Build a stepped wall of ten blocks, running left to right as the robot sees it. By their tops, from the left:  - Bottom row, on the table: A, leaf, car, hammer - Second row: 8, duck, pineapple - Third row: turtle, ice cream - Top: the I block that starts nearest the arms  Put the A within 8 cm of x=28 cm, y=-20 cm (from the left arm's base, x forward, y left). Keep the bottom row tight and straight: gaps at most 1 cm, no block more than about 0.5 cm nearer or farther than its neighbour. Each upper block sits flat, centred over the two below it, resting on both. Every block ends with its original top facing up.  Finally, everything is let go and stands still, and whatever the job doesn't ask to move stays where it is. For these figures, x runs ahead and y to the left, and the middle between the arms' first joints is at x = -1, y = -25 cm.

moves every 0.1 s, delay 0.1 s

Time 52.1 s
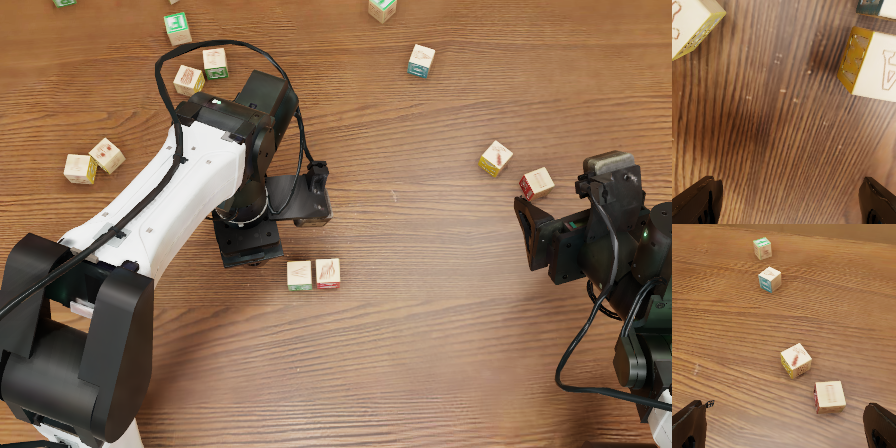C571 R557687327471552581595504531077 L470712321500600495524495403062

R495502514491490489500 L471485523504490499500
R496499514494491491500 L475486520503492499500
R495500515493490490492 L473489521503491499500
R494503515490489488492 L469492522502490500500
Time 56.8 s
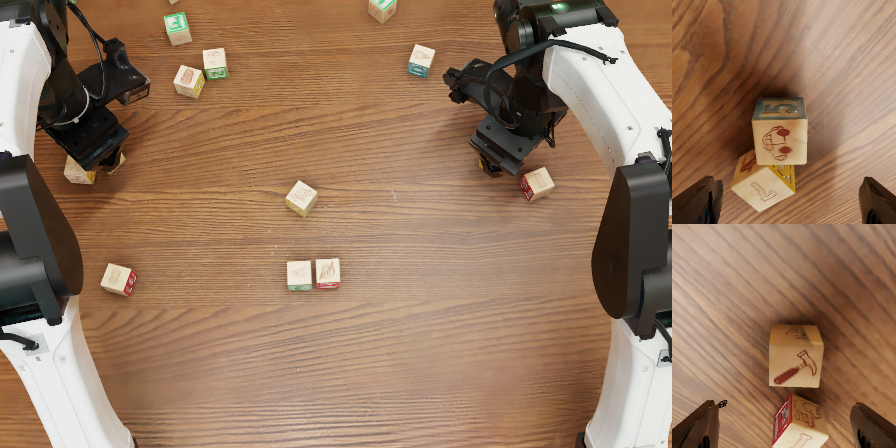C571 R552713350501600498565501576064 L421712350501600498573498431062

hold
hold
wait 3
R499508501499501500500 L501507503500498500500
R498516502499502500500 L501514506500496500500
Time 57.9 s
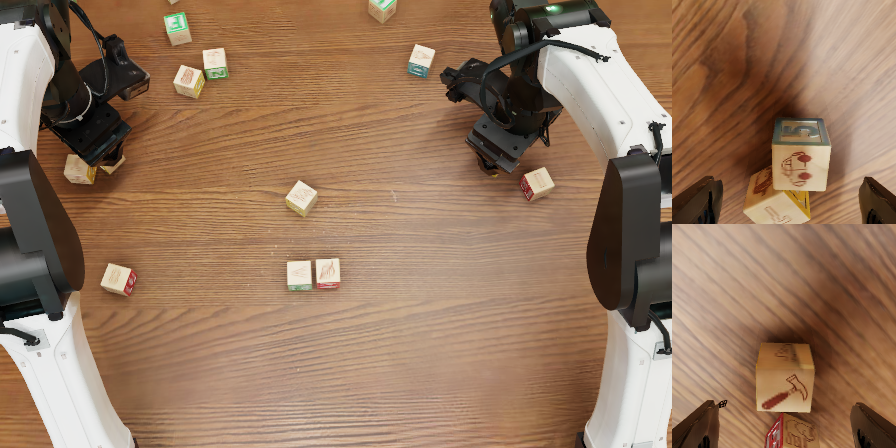C571 R552716352501600500565500576064 L420715353500600502575501434062

R499517495498503500500 L503519494496499499500
R500516493497503500500 L503519493495499499500
R500516491496503499500 L504518493495500499500
R500517492496502499500 L503518493496500499500
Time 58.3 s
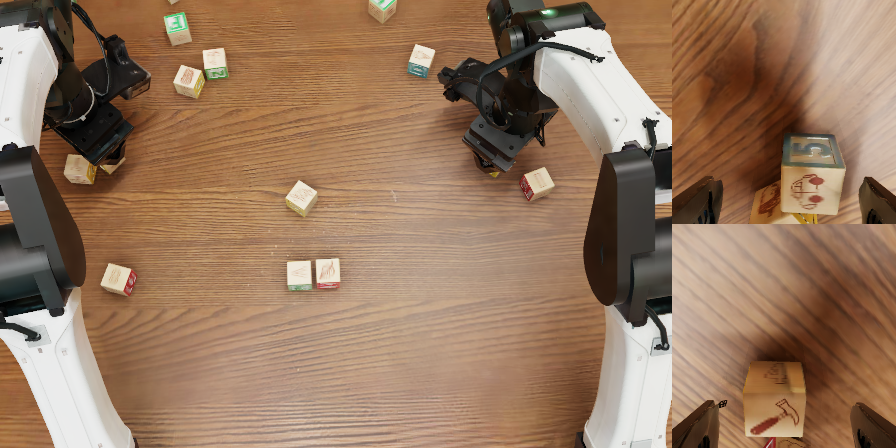C571 R551719354501600501566499575064 L420718354500600502576501435062

R500517492497502500500 L503517495497500500500
R500515492497502500500 L503514493496500500500
R500511491497502500500 L504514490495501499500
R500510491497502499500 L504513489495501499500
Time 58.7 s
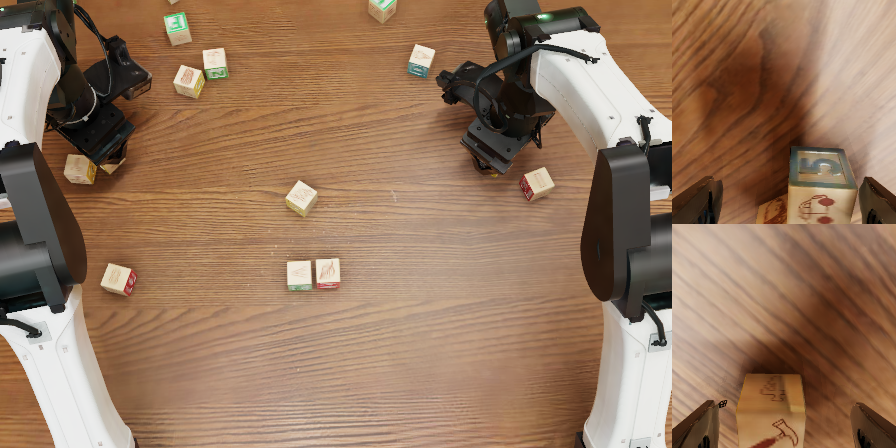C571 R551721354501600501566499575064 L420720355500600503577502436062

R500509490497502499500 L504511490495501499500
R500509490497502500500 L504510490496501499500
R500509490497502500500 L504510490496501499500
R500508490497502500500 L504510490496501499500
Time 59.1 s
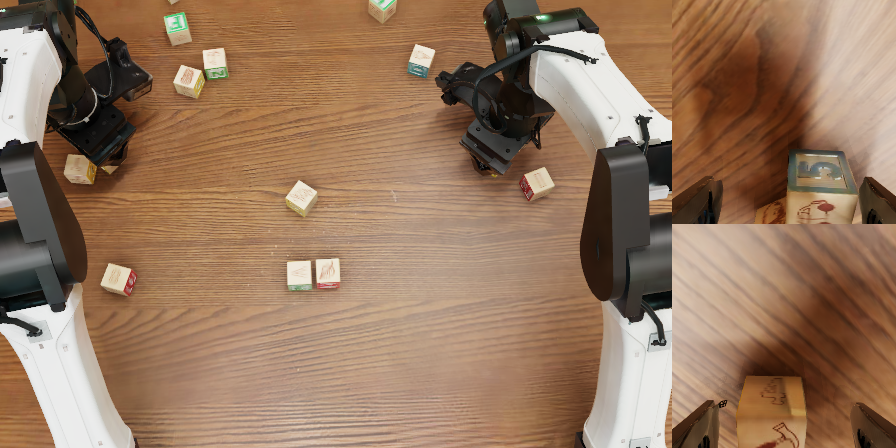C571 R551722354501600501566499575064 L420721355500600503577501436062

R501508490497502500500 L504510490496501499500
R501508491497502500500 L504510490496501499500
R501507491497502499500 L504509490496501499500
R501507491497502499500 L504509489495501499500
R501507491497502500500 L504509489495501499500
R500507491497502500500 L504509490496501499500
R500507491497502500500 L504509490496501499500
R501507491497502500500 L504509490495501499500
R501507491497502500500 L504509490495501499500
R501507491497502499500 L504509490496501499500
R501507491497502499500 L504509490496501499500
R501507491497502500500 L504508490496501499500
R500507491497502500500 L504508490496501499500
R500507491497502500500 L504508490496501499500
R501507491497502500500 L504508490496501499500
R501507491497502500500 L504508490496501499500
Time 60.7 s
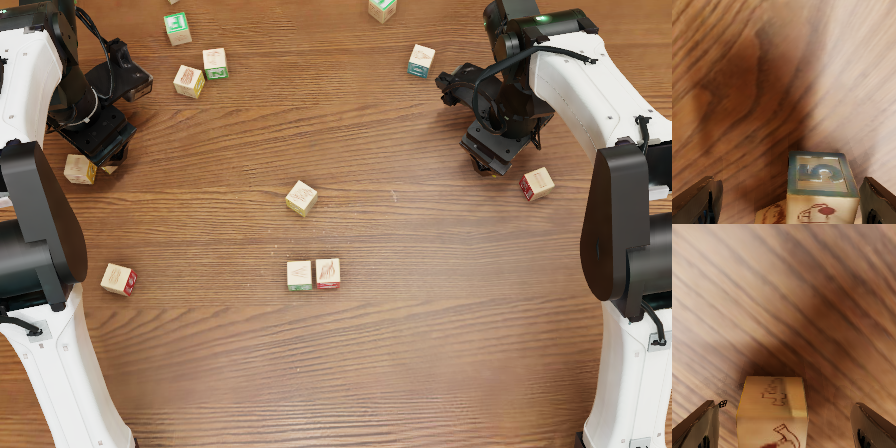C571 R551722354501600501566499575064 L420721355501600502577501436062

R501507491497502500500 L503507492497501500500
R501507491497502499500 L503504495
R501507491497502499500 L502502497
R501506493497502500500
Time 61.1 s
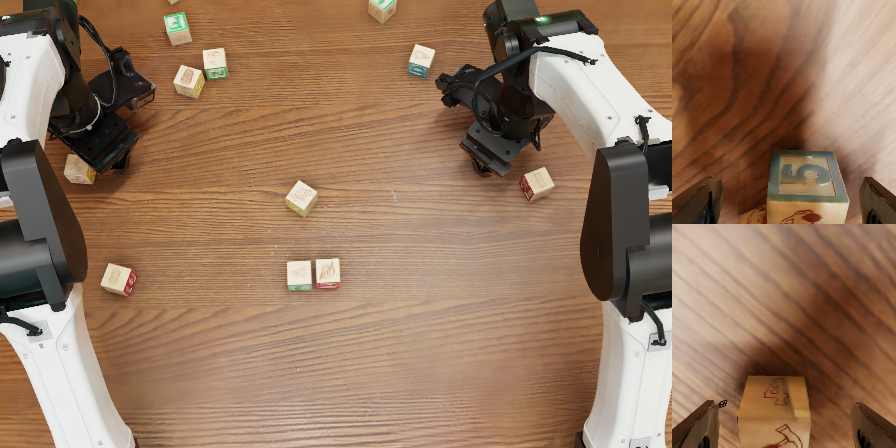C571 R551722354501600500566499575064 L420723353501600499577499436062

R500506493
R500506493
R501505493
R501504493
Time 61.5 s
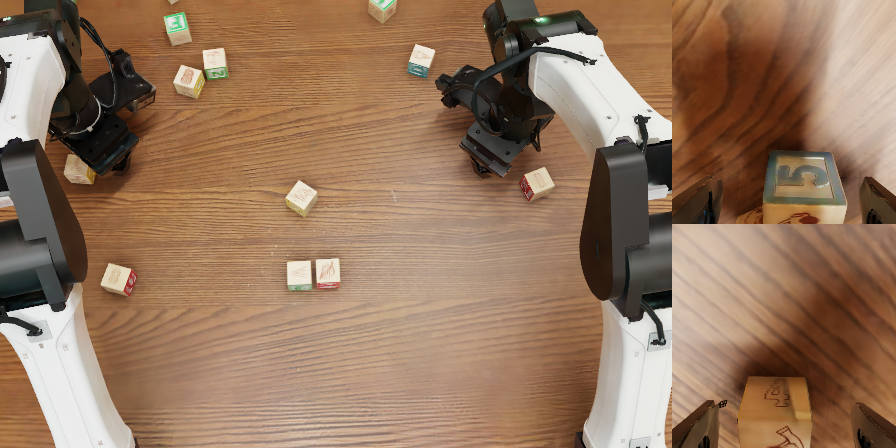C571 R551723354501600500566499575064 L420724352501600499577498436062

R501505493 L499498501
R501504494 L499498501
R501504494 L499498501
R501504494 L499499500
R501504494 L500499500500500500500
R501504494 L500499500499500500460
R501504494 L500499500500500500460
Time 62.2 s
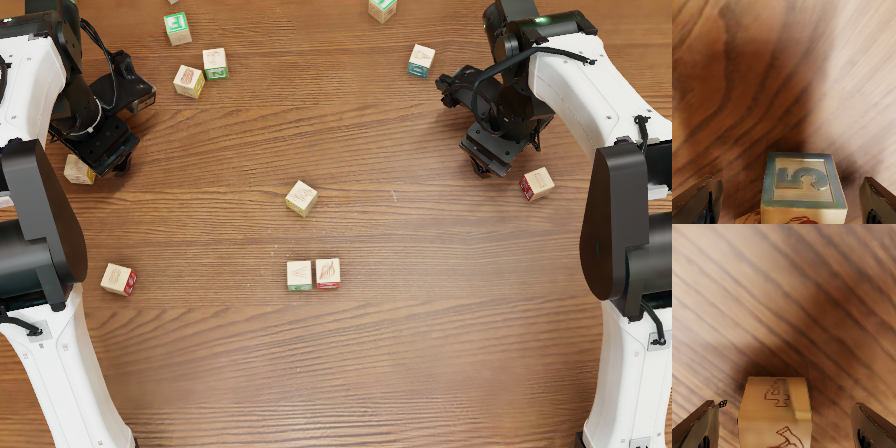C571 R551723354501600500566499575064 L420724352501600499577498436051

R501504495 L500499501500500500478
R501503495 L500499500500500500489
R501503496 L500499500500500500490
R501503496 L500499500499500500490
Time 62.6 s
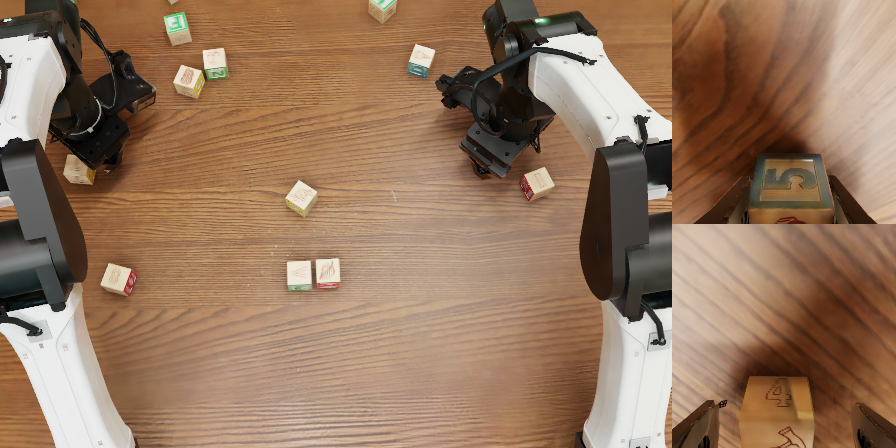C571 R551723353501600499567500574064 L420724352501600499577498436029

R500503496 L500488499
R501503496 L500477498
R501503496 L510461494501504501490
R501503496 L520446494505507501490
R501503496 L530447492507510501490
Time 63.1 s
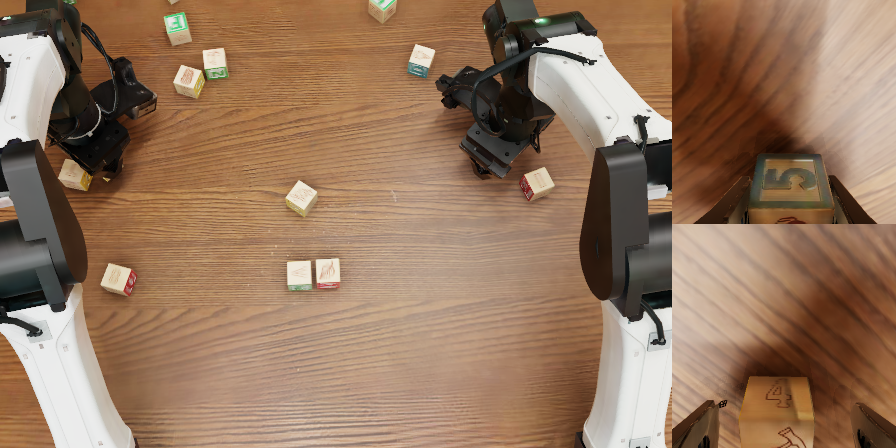C571 R551723353501600499567500574064 L422722348502600493576494436029

R501503496 L538457487507512501490
R501503496 L540473481504513501490
R501503496 L528486484501509500490
R500502496 L527488487502509500490
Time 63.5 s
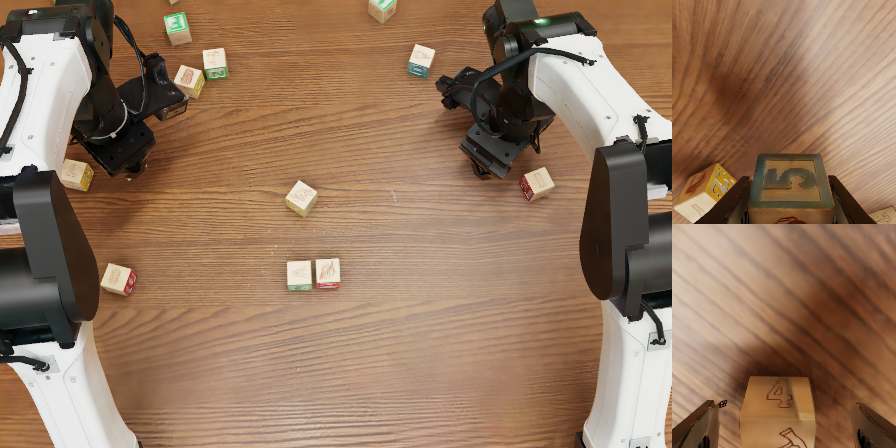C571 R552723353501600499567500574064 L434711343501600496568496427029

R500502497 L530487486503509500490
R500502497 L536485482504511500490
R500502497 L530484488505509500490
R500502497 L529484488504509500490
